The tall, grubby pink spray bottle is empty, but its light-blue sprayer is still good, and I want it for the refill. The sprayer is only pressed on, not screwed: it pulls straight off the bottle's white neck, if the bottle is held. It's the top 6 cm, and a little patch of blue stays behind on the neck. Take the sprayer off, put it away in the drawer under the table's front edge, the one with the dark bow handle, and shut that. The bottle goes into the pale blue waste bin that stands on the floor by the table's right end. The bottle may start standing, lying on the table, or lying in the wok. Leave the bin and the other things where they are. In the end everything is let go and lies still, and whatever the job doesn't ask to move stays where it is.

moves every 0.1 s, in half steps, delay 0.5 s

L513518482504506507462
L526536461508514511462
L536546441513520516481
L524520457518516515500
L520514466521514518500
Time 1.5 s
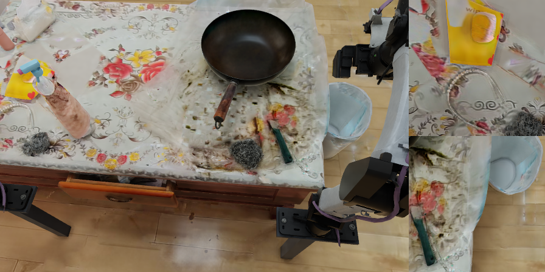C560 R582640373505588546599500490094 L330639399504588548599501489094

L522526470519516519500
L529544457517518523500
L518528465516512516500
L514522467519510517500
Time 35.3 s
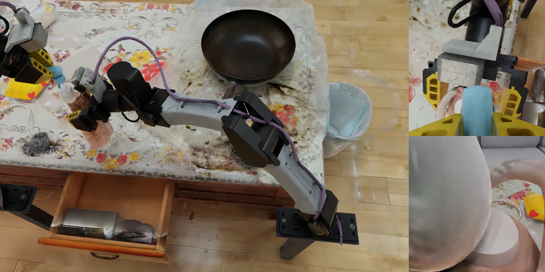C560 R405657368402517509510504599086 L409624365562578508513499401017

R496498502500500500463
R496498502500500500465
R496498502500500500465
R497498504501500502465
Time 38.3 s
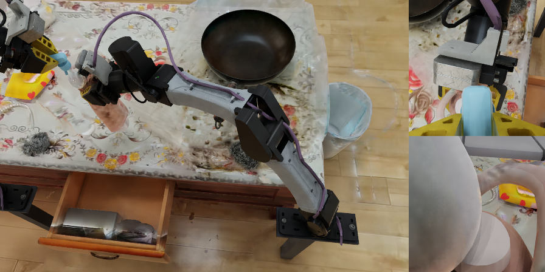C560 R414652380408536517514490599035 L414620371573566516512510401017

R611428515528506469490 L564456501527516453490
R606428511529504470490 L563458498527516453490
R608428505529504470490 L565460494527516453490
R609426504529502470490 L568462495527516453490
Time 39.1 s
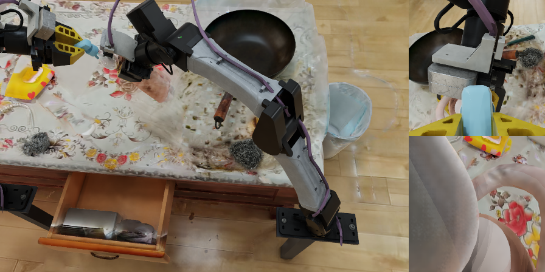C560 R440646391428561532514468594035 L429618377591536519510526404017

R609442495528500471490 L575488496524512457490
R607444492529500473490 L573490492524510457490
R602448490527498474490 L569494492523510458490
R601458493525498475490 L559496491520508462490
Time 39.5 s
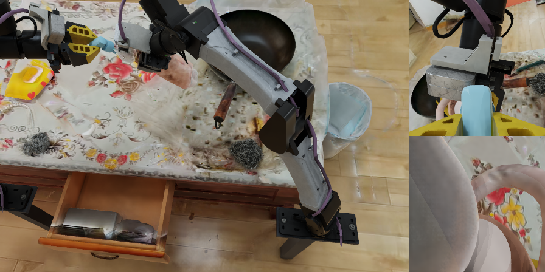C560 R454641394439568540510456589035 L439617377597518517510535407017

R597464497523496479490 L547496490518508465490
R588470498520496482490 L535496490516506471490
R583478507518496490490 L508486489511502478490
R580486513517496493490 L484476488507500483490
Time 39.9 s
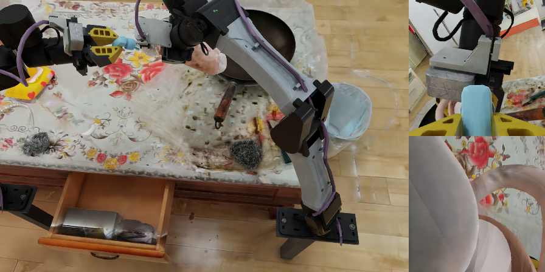C560 R470638396453573549505446584035 L451618378599500513512543411017

R589494522514498497490 L470470487504498486490
R610496534514502492490 L462462484505498488490
R631498544515510490490 L455452484506498485490
R652500554515516485490 L447442479506500485490
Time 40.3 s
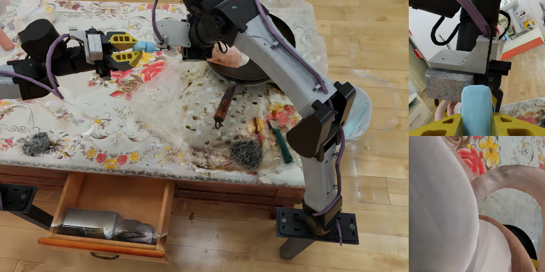C560 R480638396458574552499442582035 L459621377599488509513547413017

R650496553515524481490 L449434473507502485490
R647492552514530476490 L449428473508504482490
R626486538514522483490 L452442478507500487490
R575482507513502495490 L469500494
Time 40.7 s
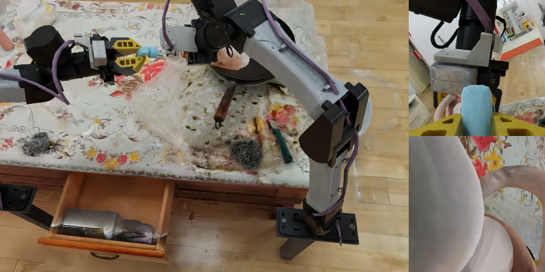C560 R480641395447571546493442581035 L459624377599490510513547413017

R564486500513494500490 L480536504489496513490
R572482511515494503490 L480544504488496516490
R584472520518502508490 L473562496493500524490
R582466521519506515490 L467580490499502532490
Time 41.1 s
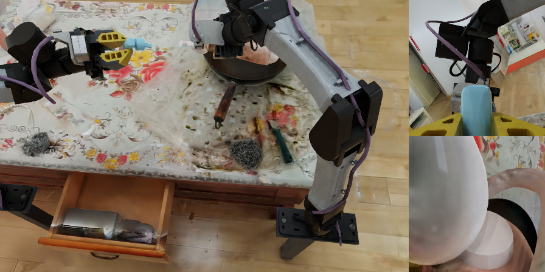C560 R501646407461575554500442581034 L452609371597476505517552416017

R580464518519508517490 L466600487503506539490
R555456509518504515490 L477598492500504538490
R554456511518506515490 L479604491501504540490
R560458513518508515490 L477612487502506542490
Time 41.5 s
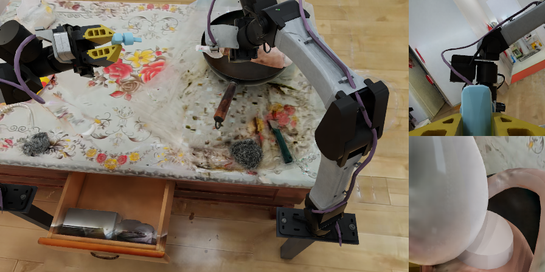C560 R511653409464578551500445583034 L449608369597475504517552416017

R569466515517510518490 L470620482504508545490
R558464507515508515490 L473604488501504540490
R560462510515510515490 L472604486503506539490
R560462513516510516490 L470608482505506543490
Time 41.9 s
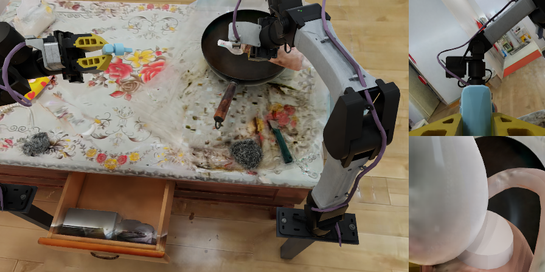C560 R524656414465576554510446583034 L445613366599484499509559420017

R566468516515512519490 L463620479507508546490
R553472510513510516490 L469606485502504542490
R557476512512512514490 L466610484502506542490
R557482517510512515490 L464614481503506544490
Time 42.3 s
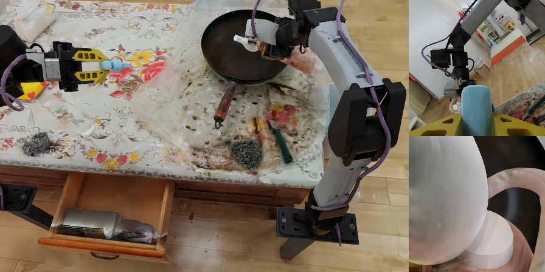C560 R535659417466575556520447583034 L441620363600495494498565424017

R563488520510512518490 L457622476505508547490
R553492517508510514490 L462608480501506540490
R558500519505510513490 L460608476502506542490
R559502520506512515490 L459612475503508544490
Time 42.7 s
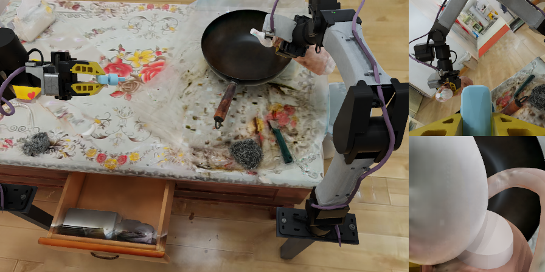C560 R546659421467572560530448580034 L438626359599507489487570430017

R564500525507512517490 L453620469505510547490
R549490519508510514490 L458608473501508543490
R555486522509510513490 L454610470501508543490
R557482526509512513490 L450612466503508544490
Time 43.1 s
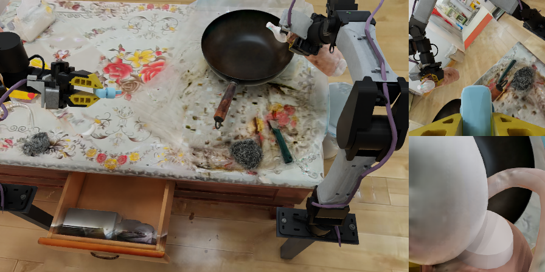C560 R557661424468570563540449576034 L435634357597519486477573436017

R567480532510514515490 L446618459505510547490
R554472528514510513490 L451604468505506543490
R558470527514512513490 L450606470506506545490
R559470529514512513490 L445610471507506546490
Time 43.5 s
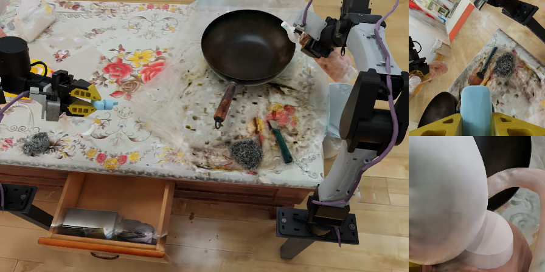C560 R567667427470571563550455574034 L431641354594531484466574443017

R567472534512512514490 L440618465509508550490
R549470528513508511490 L443604470503504544490
R556472524511510512490 L441604471506504545490
R559474525509512513490 L438606470507506546490
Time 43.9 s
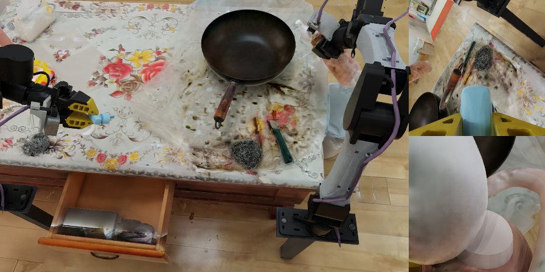C560 R578671430472571565559460570034 L428649350589542481455574450017

R570476532510514515490 L433612466511508549490
R551476522509510513490 L439602472506504545490
R555486518508512514490 L435602472507504546490
R554490520506514515490 L432602471510506547490
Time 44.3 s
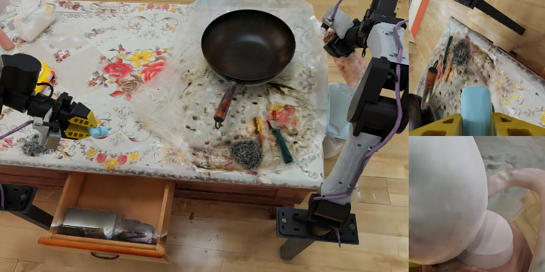C560 R588674435474570567567463565034 L424656346582553480444571458017

R565492528507518517490 L427608467512508551490
R545486521508512514490 L431596474509504545490
R545494516508514514490 L428596476509504545490
R548502517509516516490 L426600477512504548490
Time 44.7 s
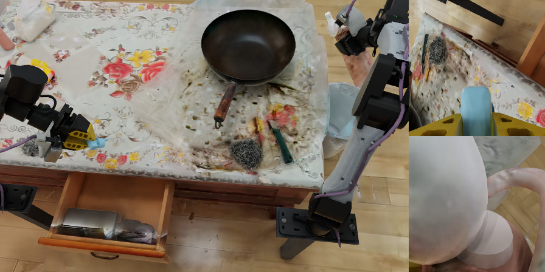C560 R599678439476569569574467558034 L421664342575563480434567466017

R556510527510520518490 L421608472514508551490
R543500524510516515490 L427594478510506547490
R538508520509516513490 L427598483511504549490
R533512519509518513490 L424602482512504551490
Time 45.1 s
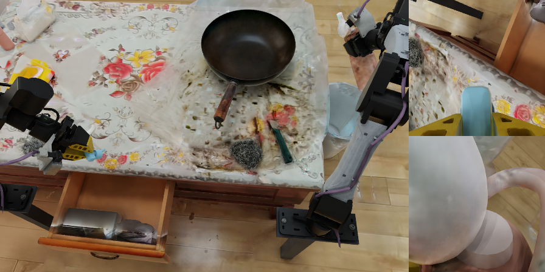C560 R608684442479569569581473552034 L418671339567572482426562474017

R539522522510522515490 L419614476515508556490
R530516518508518511490 L422600483512504551490
R519502510508512507490 L420606487515506553490
R513482502508506502490 L417614486520508557490
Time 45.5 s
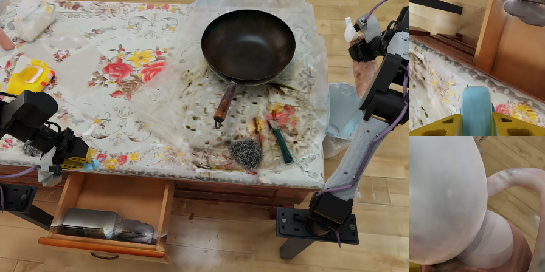C560 R615693444481569569588481543034 L414677335559579484419556482017

R512468500510504501490 L418606488518508554490
R509468500509502500490 L420612496523510558490
R508470498507502501490 L425614504525510559490
R507470496507500501490 L429598507523508554490
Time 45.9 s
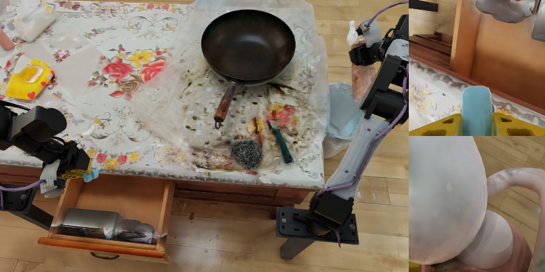C560 R618700447483568571592486536034 L412686331548587487412547490017

R507472496507500501490 L438596516522510549490
R507472496506500499490 L451592527522510545490
R507472496506500499490 L456600528522510545490
R505472497507500501490 L455574522518508538490
